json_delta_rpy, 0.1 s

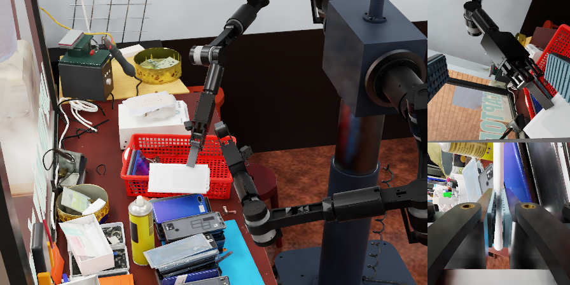R 540 58 209, 36 67 -65, -16 -64 -75, 5. L 462 154 353, 2 -100 -5, -32 4 -95, 84. Camera 760 1720 1394, -14 -82 -55, -99 17 0

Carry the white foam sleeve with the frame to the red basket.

{"right": {"position": {"x": 1.7, "y": -3.8, "z": 5.9}, "rotation": {"roll": -0.5, "pitch": -0.3, "yaw": -3.1}, "grip": 0.00}, "left": {"position": {"x": 8.9, "y": 0.5, "z": -10.0}, "rotation": {"roll": -1.2, "pitch": 5.5, "yaw": 1.9}}}
